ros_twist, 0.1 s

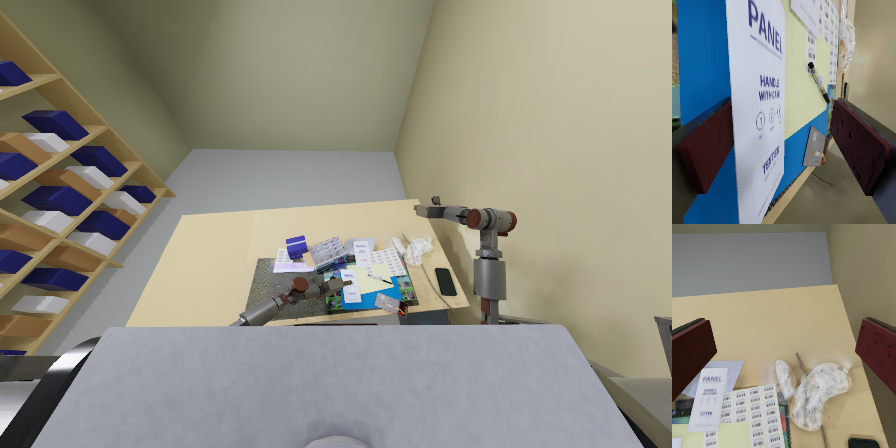R 625 -406 381, 74 3 -67, 2 -100 -3, 84. L 392 -54 49, 34 -78 -52, 6 -53 84, 54. Base. Camera 63 0 1015, 60 0 -80, -1 -100 0

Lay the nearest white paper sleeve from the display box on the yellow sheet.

right_twist: {linear: {x: 0.000, y: 0.000, z: 0.000}, angular: {x: 0.00, y: 0.00, z: 0.00}}
right_gripper: {position: 0.084}
left_twist: {linear: {x: 0.000, y: 0.000, z: 0.000}, angular: {x: 0.00, y: 0.00, z: 0.00}}
left_gripper: {position: 0.055}
cmd_vel: {linear: {x: 0.000, y: 0.000}, angular: {z: 0.00}}
